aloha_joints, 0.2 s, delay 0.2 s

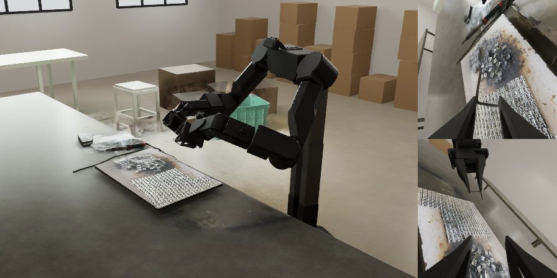R joints -28 30 25 -81 11 42 -31, 499 -112 177, 40 92 0, 71 -31 63, 40. L joints 41 -26 -32 87 -3 -58 -13, 521 63 178, 44 -73 -52, -76 0 -65, 28. Camera 991 1683 803, -32 -88 -34, -94 34 0
[0.720, -0.450, -0.564, 1.522, -0.055, -1.018, -0.233, 0.28, -0.493, 0.518, 0.435, -1.419, 0.194, 0.734, -0.544, 0.40]

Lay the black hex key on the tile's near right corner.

[0.742, -0.413, -0.614, 1.555, -0.131, -0.989, -0.193, 0.22, -0.626, 0.485, 0.549, -1.334, 0.315, 0.751, -0.680, 0.35]
